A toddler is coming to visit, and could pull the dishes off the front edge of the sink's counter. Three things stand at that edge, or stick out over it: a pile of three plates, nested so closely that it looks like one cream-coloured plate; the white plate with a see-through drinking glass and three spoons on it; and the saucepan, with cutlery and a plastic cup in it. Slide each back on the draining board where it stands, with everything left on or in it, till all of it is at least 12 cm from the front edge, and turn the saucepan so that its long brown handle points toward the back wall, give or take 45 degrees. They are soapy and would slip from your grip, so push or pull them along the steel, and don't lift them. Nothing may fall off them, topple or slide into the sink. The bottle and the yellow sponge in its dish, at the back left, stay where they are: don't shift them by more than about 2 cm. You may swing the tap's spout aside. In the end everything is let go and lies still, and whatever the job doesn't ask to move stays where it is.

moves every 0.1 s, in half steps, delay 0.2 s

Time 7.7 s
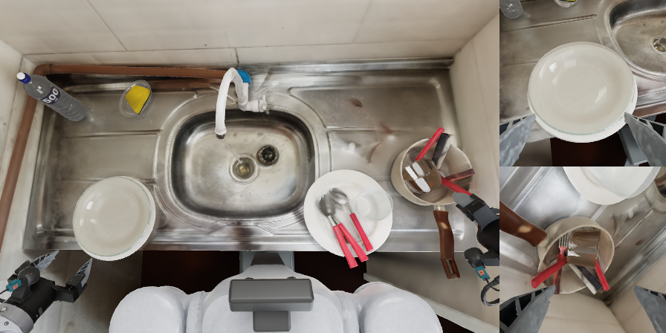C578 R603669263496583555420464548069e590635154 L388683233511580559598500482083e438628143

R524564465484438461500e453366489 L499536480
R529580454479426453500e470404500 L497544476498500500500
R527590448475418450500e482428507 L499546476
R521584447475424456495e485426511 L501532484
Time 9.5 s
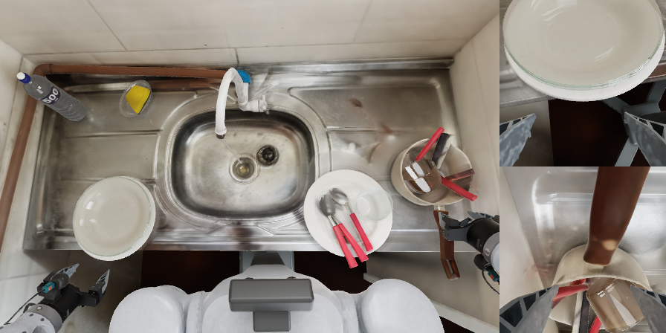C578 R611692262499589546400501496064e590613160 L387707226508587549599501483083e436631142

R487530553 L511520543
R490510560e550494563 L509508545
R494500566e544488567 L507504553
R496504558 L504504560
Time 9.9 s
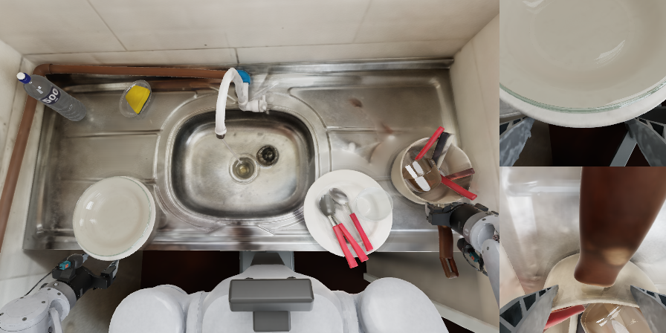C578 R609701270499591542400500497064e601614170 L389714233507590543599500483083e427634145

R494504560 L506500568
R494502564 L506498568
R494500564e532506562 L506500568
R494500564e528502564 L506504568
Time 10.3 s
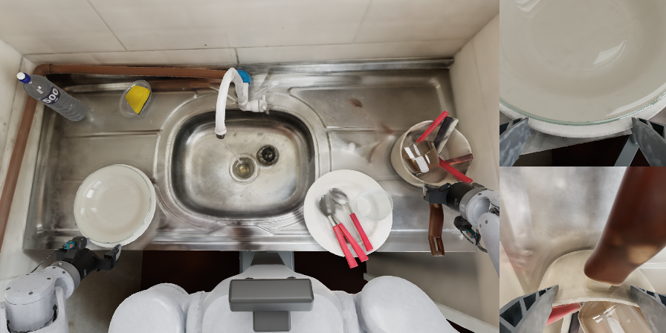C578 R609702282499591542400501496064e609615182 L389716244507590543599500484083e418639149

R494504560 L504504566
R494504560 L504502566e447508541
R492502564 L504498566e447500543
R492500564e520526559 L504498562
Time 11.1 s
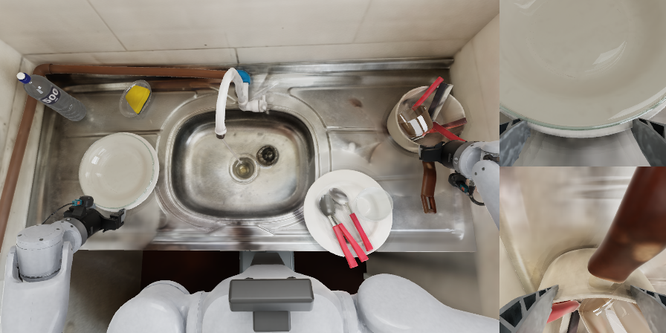C578 R609702308499591542400501496064e619624205 L389717269508590543599499483083e398645165

R492502528 L502498528
R493500512 L501498512
R496500502 L502496506
L502496506
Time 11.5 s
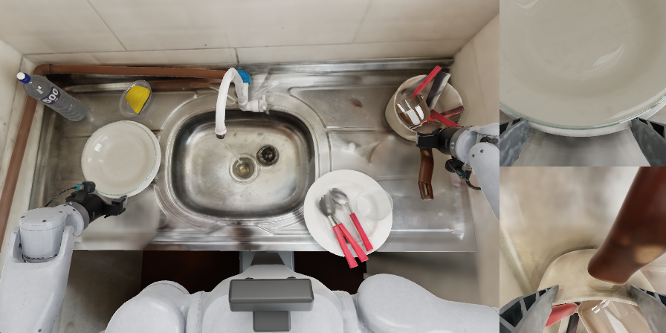C578 R608702314499591542400500496064e620630210 L390717275508590543599500483083e393644172

L502496504
L502496504
L502498504
L502498504
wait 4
R494502494498510506500 L497492482
R487504487497520510500 L492486461
R481508479495534516505 L486454437508498500500
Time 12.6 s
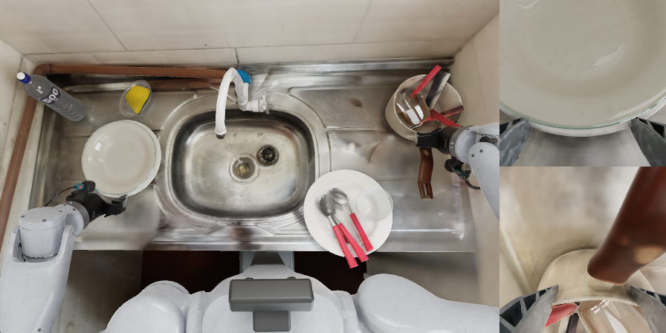C578 R607702313498591542400498499064e620630210 L390716275509589544598499482083e395642169

R476512468493546520505 L481424421514498499500e577440417
R474514464493550520507 L477404422516496499500e589436419
R472514462493550522505 L477402424516494499500
R476512466493552522506 L481424447514494499500
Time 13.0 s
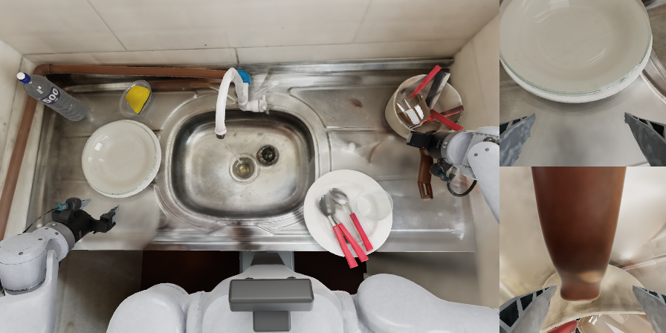C578 R602703309497592540404486526069e620628209 L389703266511584553598499480083e404637159

R478510473491552521500 L484450461508494500500
R479508479491550523505 L491478479
R483506487491550523500 L493496488
R485504491489550523500 L496504494
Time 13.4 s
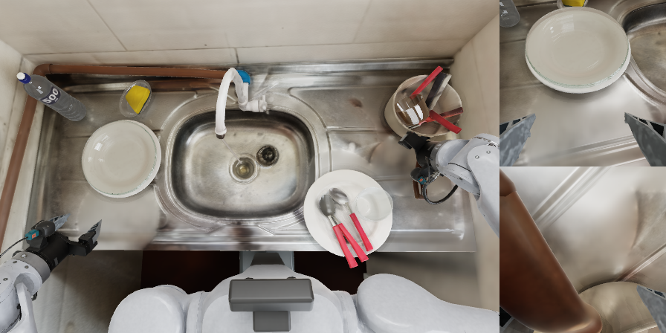C578 R596705303496593536426473561076e620627208 L387689257511579561598500482083e416632150

R482502497489550523500 L496506494
R482498501489552523500 L496506494
R478498501489552523500 L496506494
R472496504491550523500 L496504494
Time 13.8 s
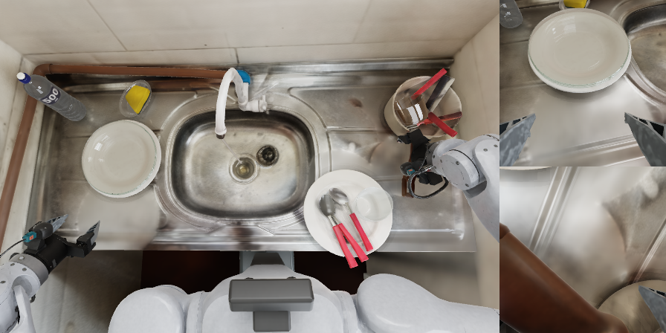C578 R592707301492595530461469587079e620629210 L387688257511579561598500482083e417632149

R467496508491550523500 L496502496
R465494516490550525500
R462492524492548528500
R462492534494548528500
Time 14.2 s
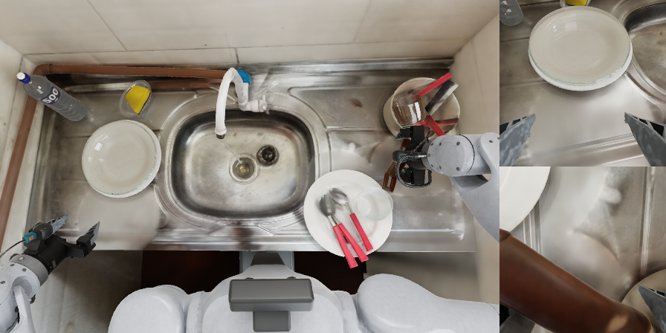C578 R585706301484595526508475597079e621633213 L386688256511579560599500483083e417632149

R464492540494550528500
R461494550498550528500
R460494560500550528500
R462496560501552522500
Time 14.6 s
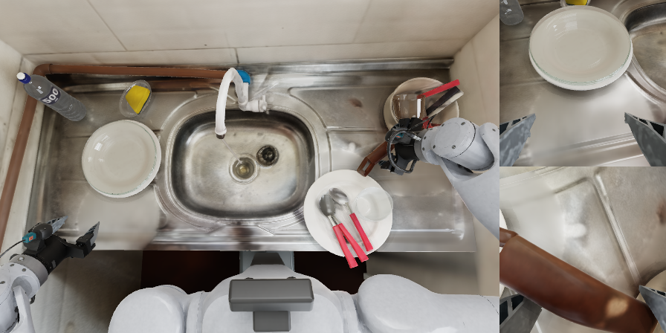C578 R576705309475592530547485587080e621639218 L386689256510579560599500483083e417632149

R466496560501554518500
R471496548503552516500
R476498537503554514500
R488502525497556510500
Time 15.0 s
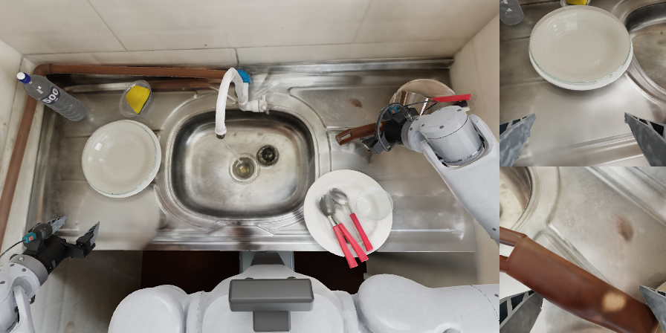C578 R570704320475588540576492564080e620644224 L386689256510579560599500483083e417632149

R497502522493560512500
R511500521493564512500
R521500521491566513500
R536498528491566515500
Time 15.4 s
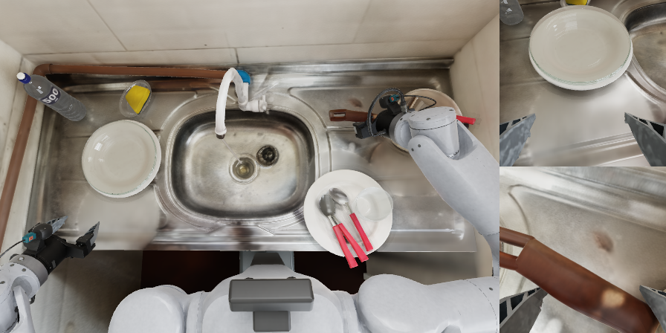C578 R569703327485586549595499531081e619648228 L386689256510579560599500483083e417632149

R548498535495558516500
R555494545497552516500
R559492552495550518500
R563492552497550518500
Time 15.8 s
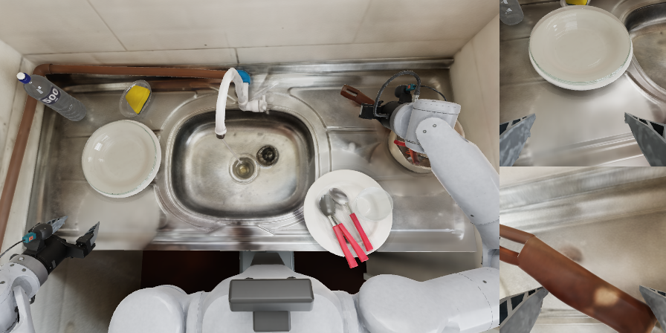C578 R578702333497588547597513481080e617651233 L386689256510579560599500483083e417632149

R565490550499550518500e490500529
R554492537499538514500e493496522
R544490529500528508500
R523494515500516504500
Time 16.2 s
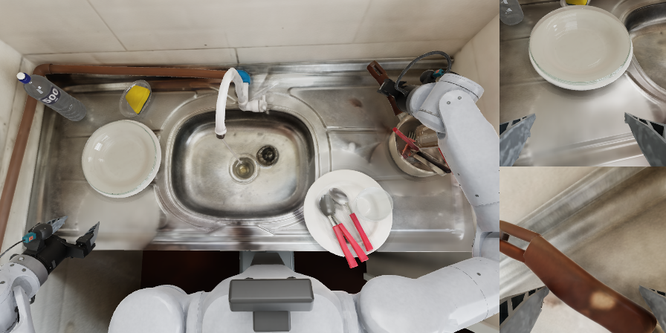C578 R589702342501589545585523453079e615653238 L386689256510579560599500483083e417632149

R508496506
R504498502
R504498502
R504498502
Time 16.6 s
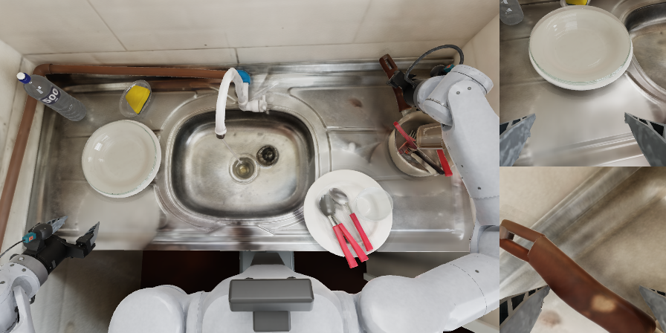C578 R592701344503589545580525445079e614653240 L386689256510579560599500483083e417632149

R504498502
R504498500
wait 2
R502482494500494498500
R503466488500488494500
R502436474507478488500
R501418458509468487500
R510422427525462483500
R518434401541456480500
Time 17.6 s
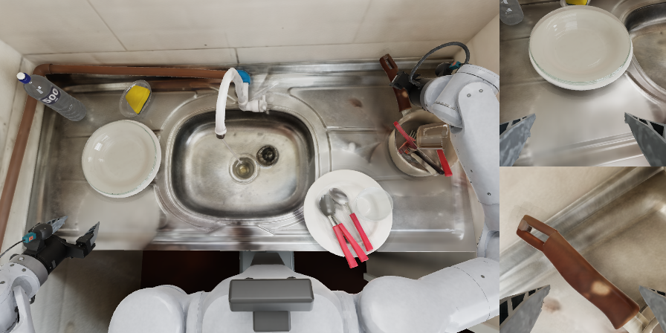C578 R592692340502588547588521457079e616648234 L386689256510579560599500483083e417632149

R536464376536464476500
R530486400521478483500e481398353
R527488385523474483500e451406345
R520486371533474486500
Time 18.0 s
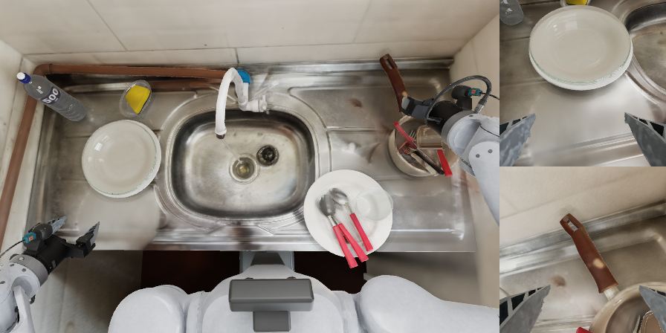C578 R594680322494573568598518490079e617627202 L386689256510579560599500483083e417632149

R527500347531480486500e394426325
R527516345525488489500
R527524351523494491500
R517528355520494495500
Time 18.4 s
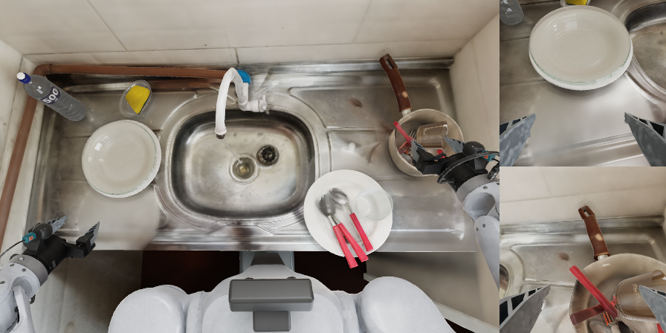C578 R595679296485555582599508513079e602614173 L386689256510579560599500483083e417632149

R511528356520496495500
R490530365516498497500
R470530372512498499500
R443530386506498498500
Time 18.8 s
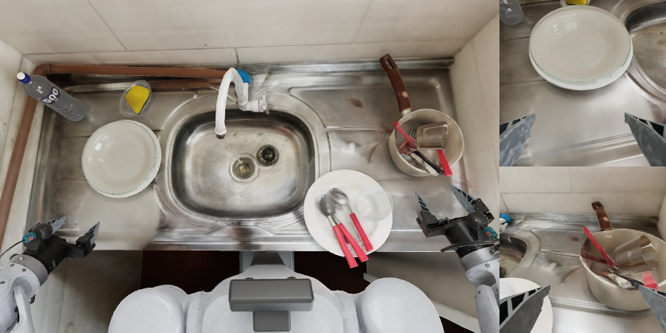C578 R596683271481544588598502521079e583610157 L386689256510579560599500483083e417632149

R428530399502500500500
R413528411498500500500
R411528414
R414522425498502502500e394488500
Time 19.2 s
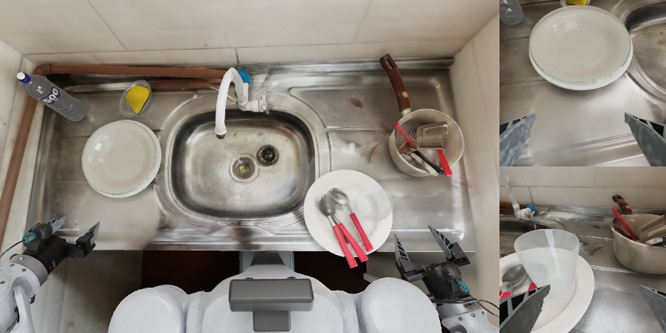C578 R582690249478540589597499525079e563608150 L386689256510579560599500483083e417632149

R424522431498502502500
R447516451
R466510466498502500500
R485506481
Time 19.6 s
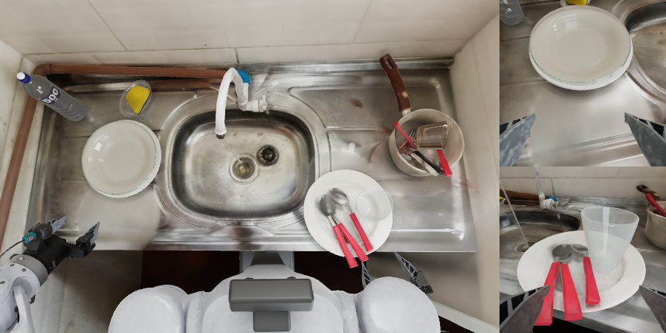C578 R565695234476541588596499526079e544606150 L386689256510579560599500483083e417632149

R498502494
hold
hold
hold
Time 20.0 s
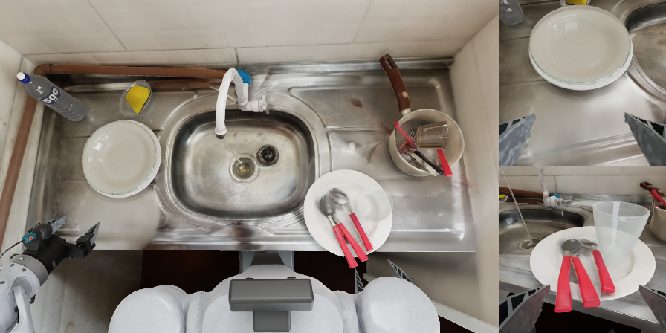C578 R562696231477542588597499526079e538606150 L386689256510579560599500483083e417632149

R492516500500508500500
R484530501500516500500
R483542509502520502500
R485552511504518502500e487546483
R491552517502510500500e515546477
R491548523
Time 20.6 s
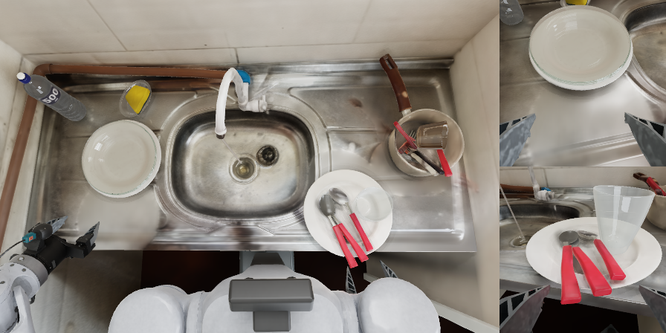C578 R559705231487542590599499514079e534612149 L386689256510579560599500483083e417632149

R494528530
R496510534e531522488
R498504538504496500500e545518487
R495504542504492502500
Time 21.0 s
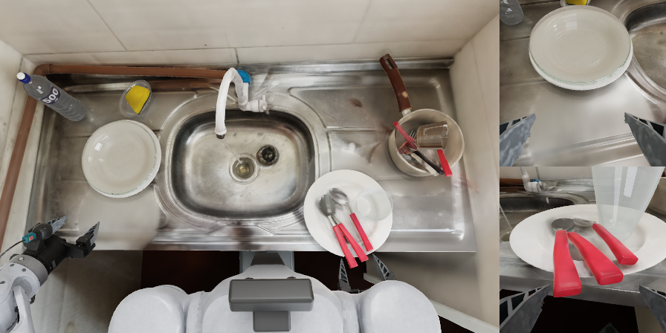C578 R558711235488543590599499513079e536620145 L386689256510579560599500483083e417632149

R503502546506492502500
R507500551506490500500
R509498553508490500500
R507494555508492500500
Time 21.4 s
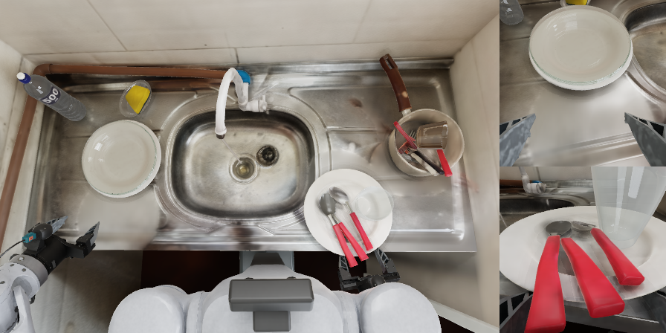C578 R559713244484542589598500518080e545627143 L386689256510579560599500483083e417632149

R505496552506492500500
R505492554506492500500
R505492554506494500500
R503492554506494500500
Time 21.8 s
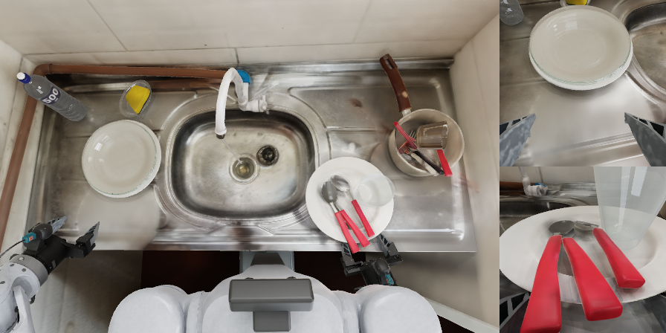C578 R561714252479540589597500522080e552635142 L386689256510579560599500483083e417632149

R501492554504496500500
R499492554
R497490556
R497490556502498498500
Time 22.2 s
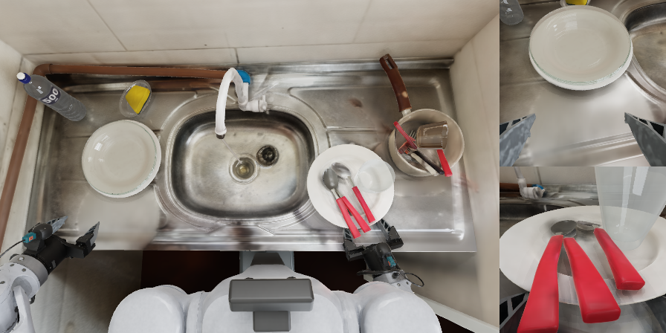C578 R562714263477539589597500525080e560646143 L386689256510579560599500483083e417632149

R497488554500498498500
R497488554500498498500
R497488554500498500500
R497488556500498500500
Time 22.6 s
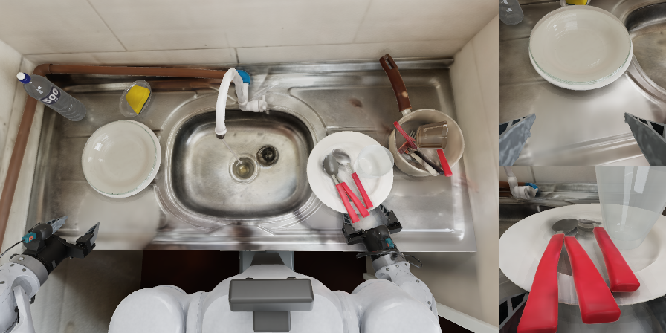C578 R562715272478542588597500525080e566655146 L386689256510579560599500483083e417632149

R497488552500498498500
R495486548500498498500
R494488528
R495488514
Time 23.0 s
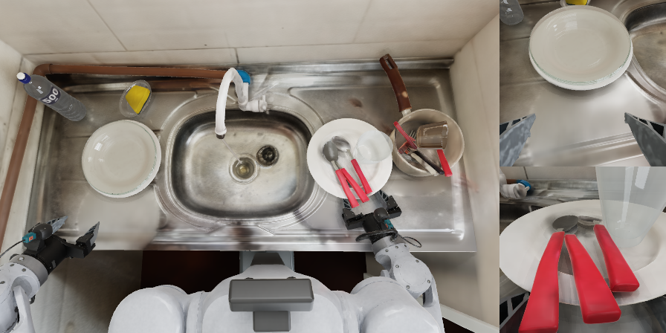C578 R562715280478545587597500525080e572663149 L386689256510579560599500483083e417632149

R496492506
R496494504
R498494504
R498494504
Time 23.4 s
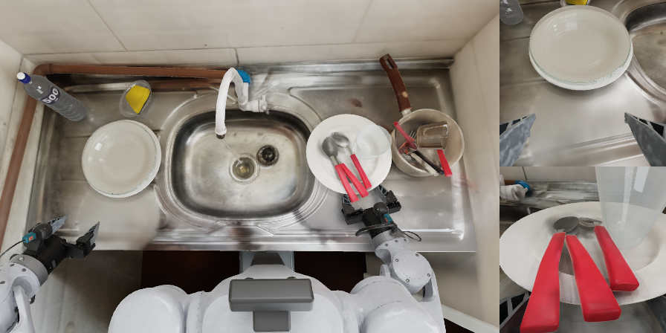C578 R562714282478544587597500525080e573665151 L386689256510579560599500483083e417632149

R498494504
R498496502
hold
hold
hold
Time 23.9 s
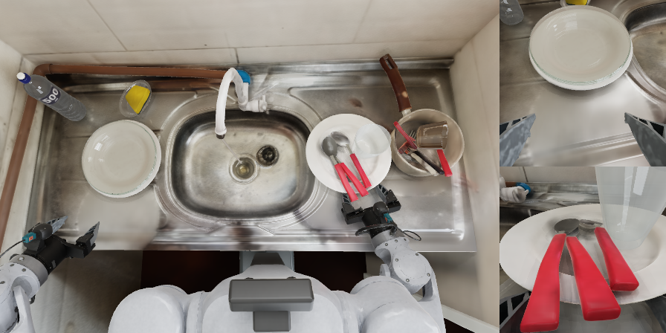C578 R562713283477544587597500525080e574666151 L386689256510579560599500483083e417632149

R497502510
R497504518
R497508524498502500500
R496508526
R494506526
R496508526498502498500
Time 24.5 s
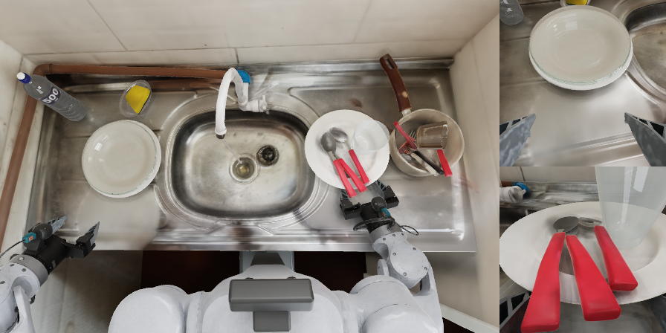C578 R561714287478544587597500525080e576670154 L386689256510579560599500483083e417632149

R499506514
R500500506
hold
hold
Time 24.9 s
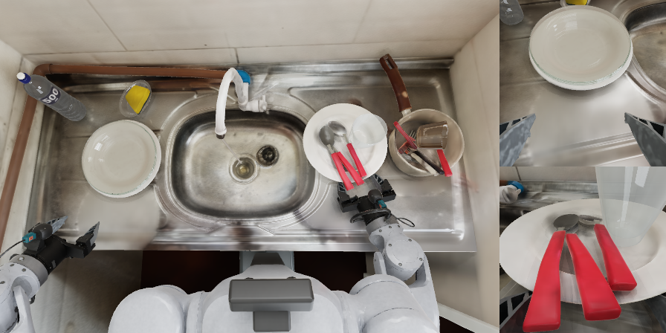C578 R560715290479545587597500524080e577674157 L386689256510579560599500483083e417632149

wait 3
R505502488
R507502478502500500500
R508502468504500502500
R508504462
R511502451502500502500
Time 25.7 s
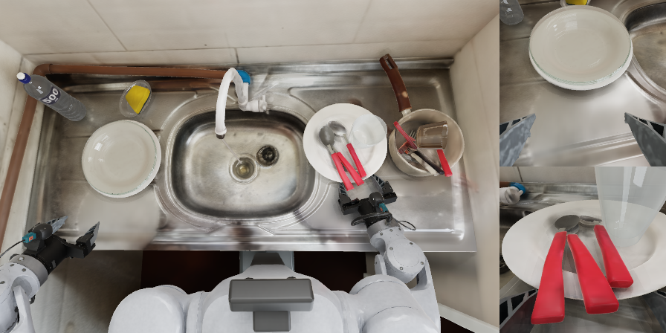C578 R560714288478543588597499524080e576671155 L386689256510579560599500483083e417632149

R514492443504498502500
R524480437502494502500
R530468436500492500500
R543458445494490498500
